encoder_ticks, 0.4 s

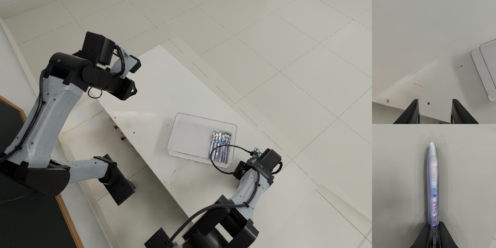R joints 2 116 76 -36 -4 -14, 420 -166 14, 24 7 -97, 28 -96 0, 7. L joints 28 72 85 -75 7 12, 253 303 276, 48 12 -87, 25 -97 0, 29. Camera 134 -118 809, 29 33 -90, 75 -67 0
2067,3363,2914,1636,2004,1888,7,2369,2862,3016,1197,2129,2186,29

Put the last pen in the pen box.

2044,3291,3021,1439,1998,1856,1,2369,2862,3016,1197,2129,2186,30
